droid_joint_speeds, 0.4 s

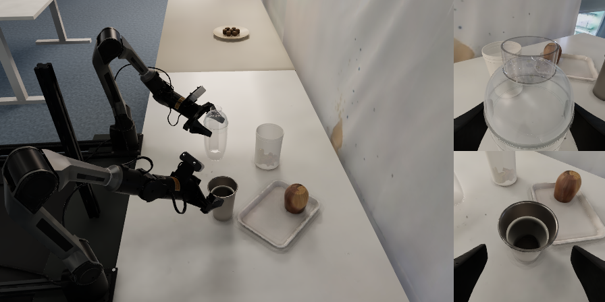R joints 30 78 -32 -7 -5 4, 296 -92 138, 65 45 -61, 59 -81 4, 99. L joints 12 84 -19 56 -54 -26, 329 221 146, 81 -49 -33, -52 -85 -2, 86. Camera 299 -783 851, 6 77 -63, 100 -7 1

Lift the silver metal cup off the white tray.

[0.00, 0.02, 0.01, -0.09, -0.04, 0.10, 0.00, 0.29, 0.03, -0.02, -0.02, 0.01, 0.01, 0.55]
